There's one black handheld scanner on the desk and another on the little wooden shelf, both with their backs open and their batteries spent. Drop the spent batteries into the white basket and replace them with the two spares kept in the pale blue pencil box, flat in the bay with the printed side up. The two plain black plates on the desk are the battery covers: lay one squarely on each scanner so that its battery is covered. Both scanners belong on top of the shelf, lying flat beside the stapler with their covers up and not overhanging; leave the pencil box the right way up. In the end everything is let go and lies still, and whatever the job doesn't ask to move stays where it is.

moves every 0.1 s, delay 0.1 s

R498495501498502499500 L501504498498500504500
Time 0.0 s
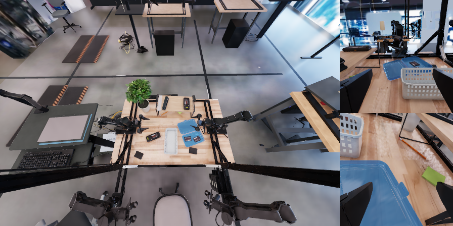C563 R554735344415543530517469594080 L452710328600501503503503400080

R495491502496505498500 L502507496496500508500
R489479505492511496500 L502516490492498519500
R485470508489517494500 L503525486489497528500
R481463513487524493500 L501534478489492535500
R479460518486528493500 L499541473491489538500
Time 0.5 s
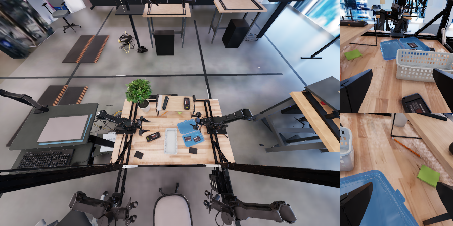C563 R548724347427555541536480591080 L453720321592538503507491401080

R482464527485531493500 L495543468495485535500
R487468533485533494500 L493546466498482532500
R493475538485534495500 L494541473501485522500
R496478541486534497500 L498536482502488514500
R500483542486534498500 L501525492502495507500
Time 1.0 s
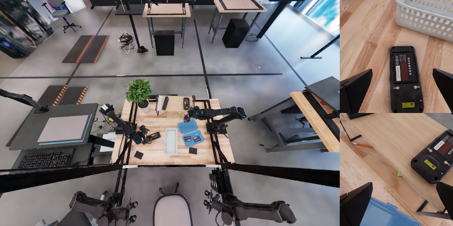C563 R541710364464574557580493560080 L451742308560576523536500407080

R502485543486535498500 L503517498501498502500
R505488542487535499500 L502508501
R506491542488534500500 L501502500
R506500534491527500500
R506507528493522500500
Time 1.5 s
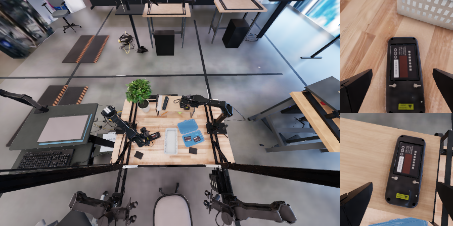C563 R543705385498586551600499506080 L451746308558577525538501408080

R504512516496511500500
R502512507499504500500
R500507502
R500502500
hold
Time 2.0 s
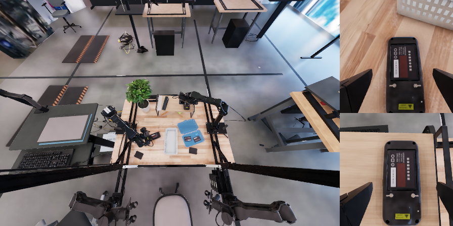C563 R544709389503587548600499496080 L451746308558577525538501408080

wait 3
R500506503 L503505499
R500510505 L507509497
R500519507 L509518498
R500524508501500501500 L509525500499500499500
R500524507 L508525502
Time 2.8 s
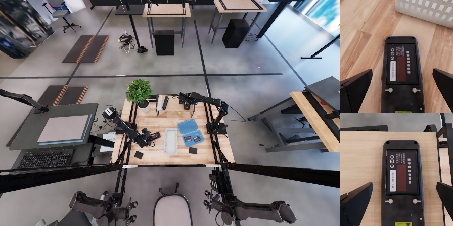C563 R544716392503587549600499496080 L454753307559577525538501408080

R500520506 L506521502
R500513504 L504514501
R500509502 L502510501
R500505500 L501505500
R500502500 L500502500
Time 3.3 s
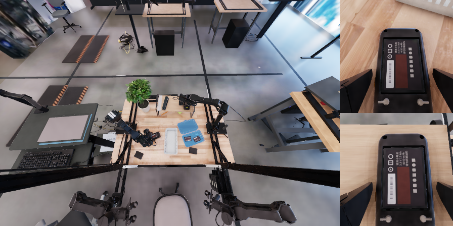C563 R544722394502587549600500495080 L456759308559577525539500408080

hold
hold
hold
R500501499499500499475 L499501500500501500475
R500501499499500499475 L499500500500501500475
R500501499499500499485 L498501501501501500484
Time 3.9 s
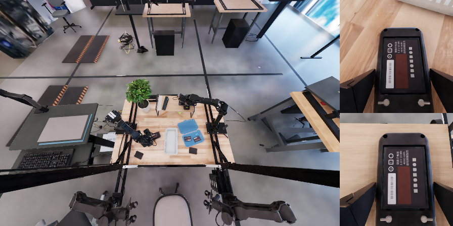C563 R544722393503587549600499496069 L456759308559577524538500407069

R500500500500500499487 L499501500500500500487
R500500500500500500487 L500500500500500500487
R500501499499500500487 L500500500500500500487
hold
R500493498
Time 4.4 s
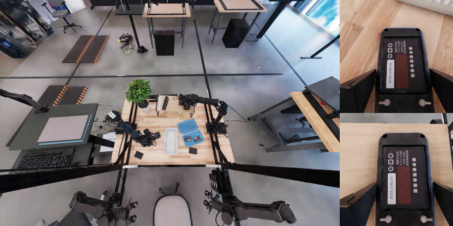C563 R544722393503587549600499496069 L456759308559577524538500407069

R499486497
R490479486500493505490
R483474476500487509490
R473480463499478515490
R466489456499471519490
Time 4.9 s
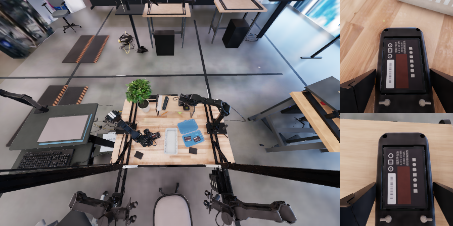C563 R538713384486588546599509511069 L456759308559577524538500407069

R463493451500468522490
R463494451501468522490
R466495451502468522490
R467495450503468522490
R468495448503468522490
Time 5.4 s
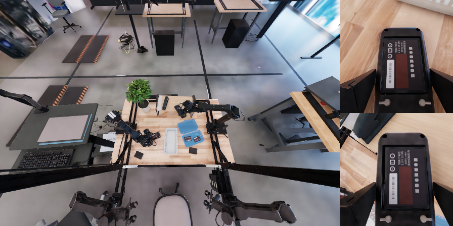C563 R521712359435572523568542560069 L456759308559577524538500407069

R469495448504468522490
R472495446504468522490
R474494445505468523490
R476494444506469523490
R478495443506469523490
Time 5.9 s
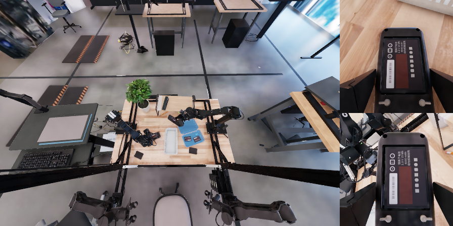C563 R507711332411541482507553585069 L456759308559577524538500407069

R481495443507469524490
R484495443507470524490
R487495442507471525490
R490497442507471526490
R496502442502470523490
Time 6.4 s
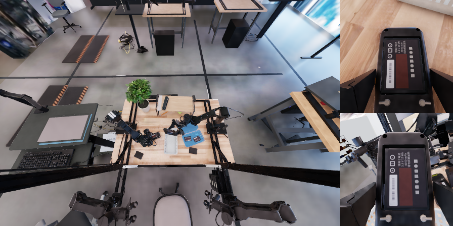C563 R499710303422509439444534576069 L456759308559577524538500407069

R502506441496470519490
R507507455484476498490
R510506470475482478490
R508501485472489466490
R505500493473492462490
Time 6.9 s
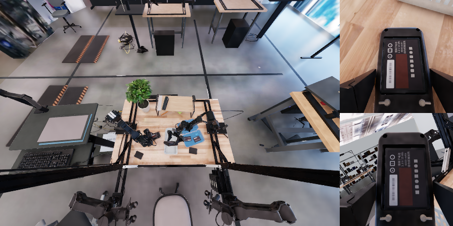C563 R502714283447491415430561537069 L456759308559577524538500407069

R504497497475494462490
R503495498475494461490
R503495499475494461490
R501494500474495461490
R501494500474495461490
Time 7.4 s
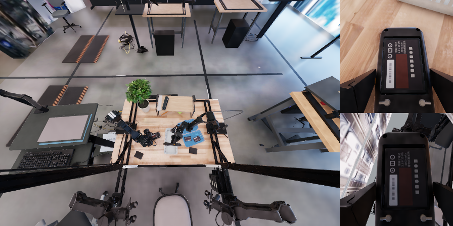C563 R503714283448491415487599497069 L456759308559577524538500407069

R500493501475494461490
R499493502475494462490
R499493502476494463490
R499493502479496469490
R499493502483497475490
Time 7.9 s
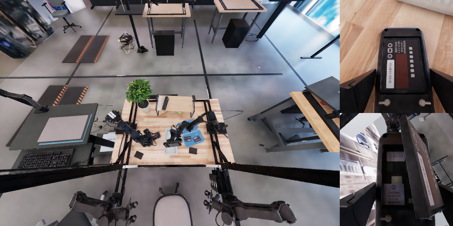C563 R503712283447490415550577460069 L456759308559577524538500407069

R499496501489498483490
R499497501493498490490
R499498500497499496490
R500498500
hold
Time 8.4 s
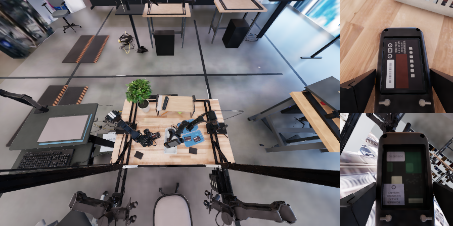C563 R503711284447490416563561453069 L456759308559577524538500407069

hold
R500498499
R500498499
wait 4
R498500505503502502490
R496500512506503503490
R494500526514506506490 L498494499
R492500537520508508490 L496487498
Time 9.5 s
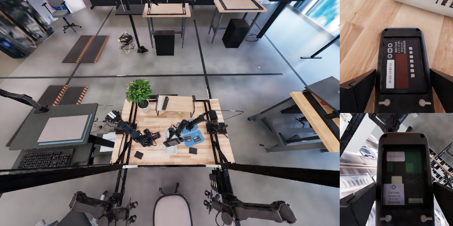C563 R501710288444495417559568456069 L456759308559577524537500407069

R495500548526509510490 L499470492495503497490
R498500554529509510490 L503457486491505494490
R503499558531508510490 L516450478484511488490
R507499559531507509490 L527450474478515483490
R510499558531506508490 L537452471477519481490
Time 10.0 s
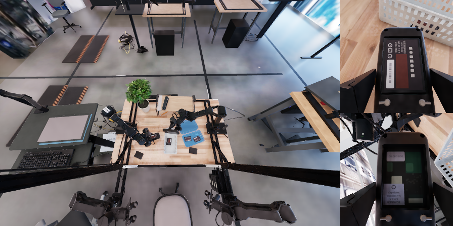C563 R501709316432522430540591491069 L461740300571571500523477405069

R512499557532505507490 L542454470477520481490
R513500558533503505490 L546461473478521483490
R514499558533502504490 L550464474478523483490
R515500557533500502490 L551468476478526482490
R516501557532498500490 L550469480479527481490
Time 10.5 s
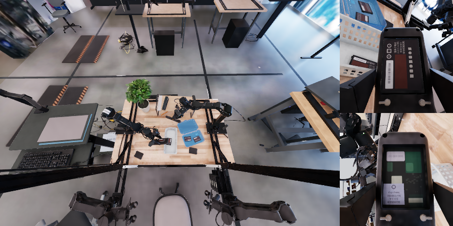C563 R507708346426549453531586541069 L484723287577538449479440423069

R517502558532496498490 L544475485475528487490
R517503558532494496490 L538481488472529493490
R516503558531493495490 L521489494469518512490
R515504558530491494490 L506494496470507529490
R515505559528489492490 L500495498471501538490
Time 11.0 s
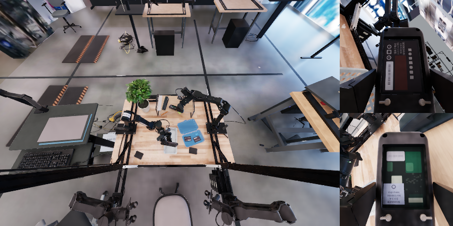C563 R515708374434572477526550582069 L500716283556506418467410472069

R516505559528488491490 L499496498472500539490
R516507557526488490490 L500493499474499538490
R516509556524487490490 L500493500474499539490
R512514543518489491490 L502493501474499538490
R509519532513492492490 L502493501474499538490
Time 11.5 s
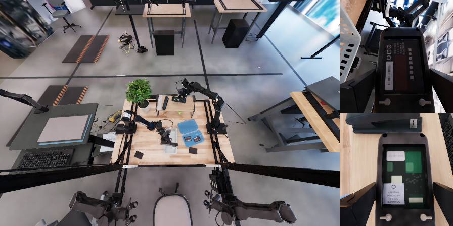C563 R523713401449586497508508599069 L500715283556505417535408518069

R502518515506496496490 L502493501478499532490
R499515506 L502493501482499526490
R498508501 L502494500489500516490
R498503499 L501496501493500510490
L501497500497500503490
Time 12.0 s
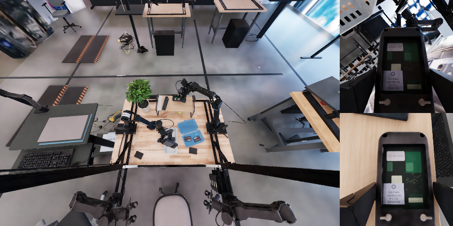C563 R523719405452588500505503600069 L501714283556505417566437541069

L500497500
L500497500
L500498500
hold
L500498500
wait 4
R500501501
R500503500
R500504501
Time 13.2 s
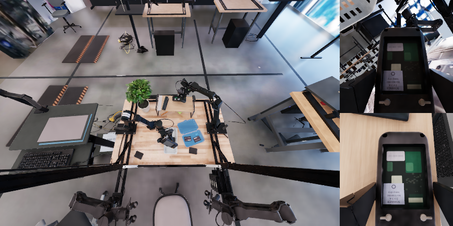C563 R522719405452588500505503600069 L501713284556504418566438542069

R500504500
R500503500
R500504500
R500505501
R500505501501500500490
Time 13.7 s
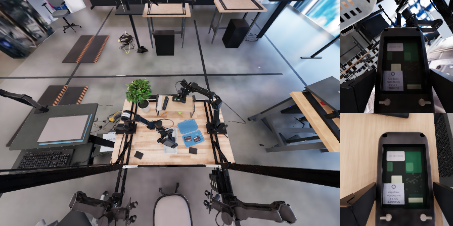C563 R522721405452588500505503600069 L501713284556504418566438542069

R500503500
R500503500
R500504500
R501505500
R501506499
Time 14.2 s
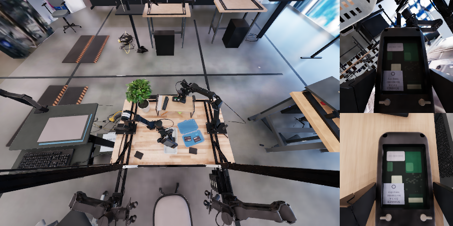C563 R522722405451587501505502600069 L501713284556504418566438542069

R500500500
R500500500
R500502499
R501502499
R500502500
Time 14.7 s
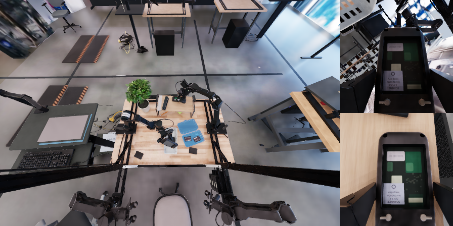C563 R522722405451587501505502600069 L501713284556504418566438542069

R500503499
R500501499500500500514
R501502500500500500511
R502495500500500500508
R503488500
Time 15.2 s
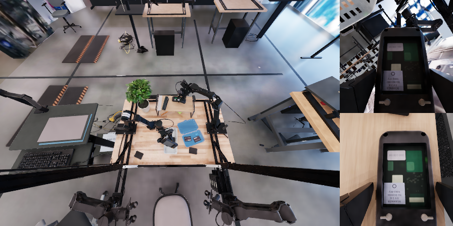C563 R522722405452587501505502600078 L501713284556504418566438542069

R508472495
R513461490500499499500
R518472466501498496500 L504499505503499498490
R521489445501497493500 L508500509506497496490
R524503436502496492500 L517501522514494491490
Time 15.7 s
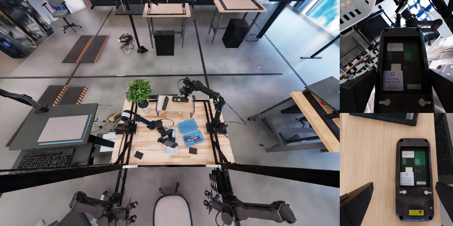C563 R529710392456590500502501600078 L502713285557506418564434540069

R527506438502496493500 L523502533520492487490
R528509439502495494500 L528502546528491485490
R528510439503495494500 L528502552532491484490
R529512440503495496500 L525500555535494485490
R529513441502494497500 L522499557537495486490
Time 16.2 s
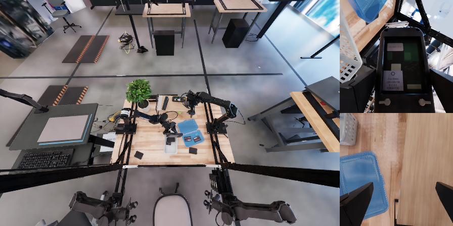C563 R544713361466594501493497600078 L515714308571526434541409508069

R530517443502494498500 L518498558538497488490
R530520442501493499500 L515499558538499490490
R530525444500492500500 L511497559538502492490
R530528445500491501500 L508498560539503495490
R528532447498491501500 L505498560540506497490
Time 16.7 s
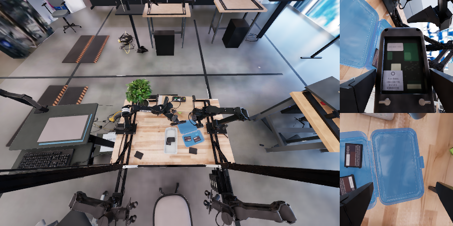C563 R559723332468595498479495598078 L521712337576550458525419447069

R527535448497491501500 L502498560540508498490
R527537451497490499500 L499498560539510500490
R526537453497490499500 L497501561538511502490
R522534464497492499500 L494502558537513505490
R519531473497494499500 L493503556536514506490
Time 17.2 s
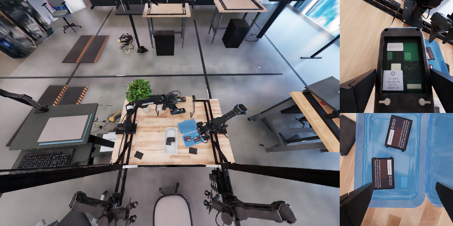C563 R573741309470595489464500593078 L521712367569571484509470405069

R510523486499497499500 L495511546528512506490
R502516494 L497518535520510505490
R499507499 L501518516510505503490
R500503500 L503515505503501502490
L503507500
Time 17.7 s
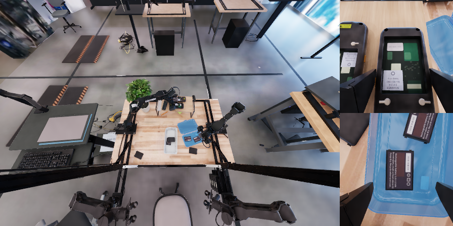C563 R576748305471595487461500592078 L519719381562578497495500400069

L501503499
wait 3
L501502500
L502504500
L502504500501501500490
L502504499
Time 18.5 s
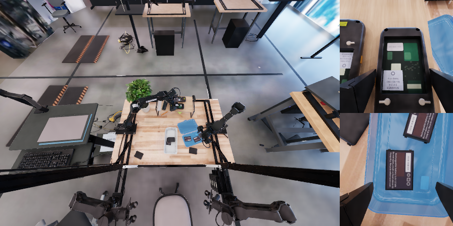C563 R576748305471595487461500592078 L520720381562578496495499400069

L501505500
L501506499
L500505500
L500506500
L500506500
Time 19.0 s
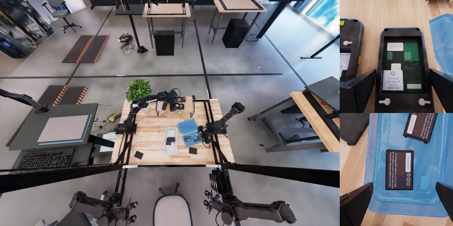C563 R576748305471595488461500592078 L521722381563578497495500400069

L500507499
L499507499
L500500500500500500490
L500500500
L499502500
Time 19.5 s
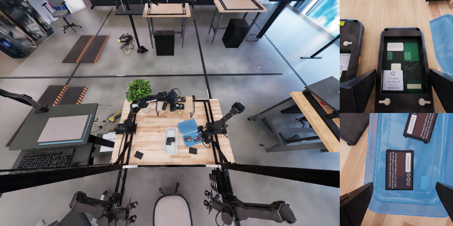C563 R576748305471595487461500592078 L521722381563577497495500400069

L499502500
L500503499
R499505500499501501485 L500503499
R497509498498501501485 L499502499
R496516497498502500490
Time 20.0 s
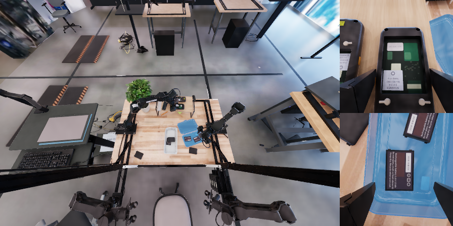C563 R575750305470594487461501592065 L521722381563577497495500400069

R495521497498502500500 L500502499
R496521498
R497518498
R499512499
R499508499
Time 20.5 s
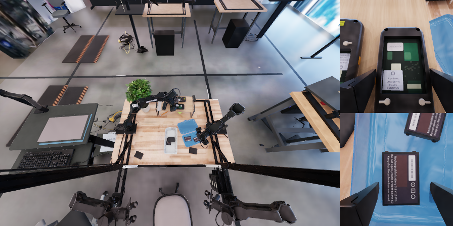C563 R573759304469594486463502593063 L521722381563577497495500400069

R499504500
hold
hold
hold
R502500500500500499477
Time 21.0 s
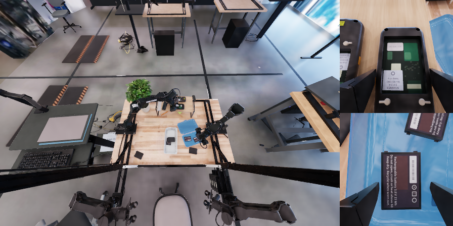C563 R573760304469594486464502593063 L521722381563577497495500400069

R503500500500500499477
R501499500500500500486
R500500500500500500491
R500500500500500500491
R500499499500500500491
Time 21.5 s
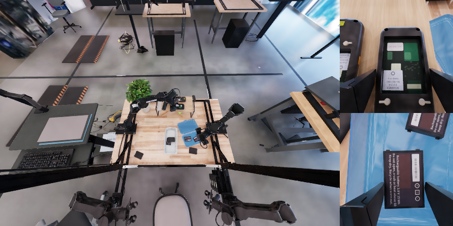C563 R574760304470594486463502593049 L521722381563577497495500400069

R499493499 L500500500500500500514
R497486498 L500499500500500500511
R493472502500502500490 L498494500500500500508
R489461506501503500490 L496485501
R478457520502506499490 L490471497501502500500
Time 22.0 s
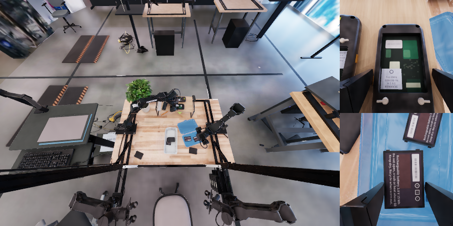C563 R571750305471595487466502594049 L520721381562578497495500400078

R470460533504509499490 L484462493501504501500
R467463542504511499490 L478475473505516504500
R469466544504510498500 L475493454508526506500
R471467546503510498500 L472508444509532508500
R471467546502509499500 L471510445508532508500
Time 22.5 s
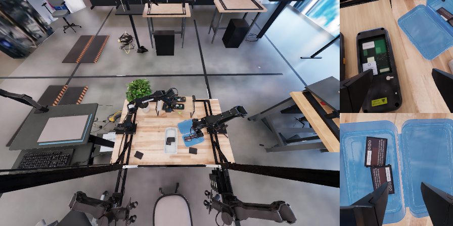C563 R555731324471596498482497598039 L509714365552584485463506407078

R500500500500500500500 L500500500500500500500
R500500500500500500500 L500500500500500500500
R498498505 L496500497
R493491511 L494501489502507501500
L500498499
